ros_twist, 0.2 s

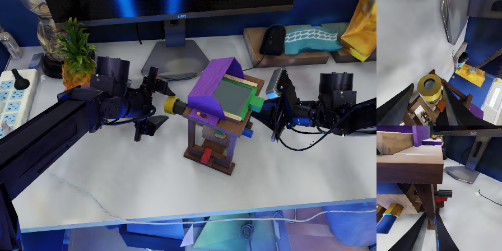R 472 -273 70, 59 73 -36, 78 -63 0, 12. L 535 -80 71, 35 -69 -63, 52 -41 75, 55. Camera 71 -12 607, 59 -15 -80, -25 -97 0

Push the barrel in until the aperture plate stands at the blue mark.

right_twist: {linear: {x: 0.000, y: 0.000, z: 0.000}, angular: {x: 0.00, y: 0.00, z: 0.00}}
right_gripper: {position: 0.000}
left_twist: {linear: {x: 0.024, y: 0.034, z: 0.004}, angular: {x: -0.20, y: -0.05, z: -0.14}}
left_gripper: {position: 0.056}
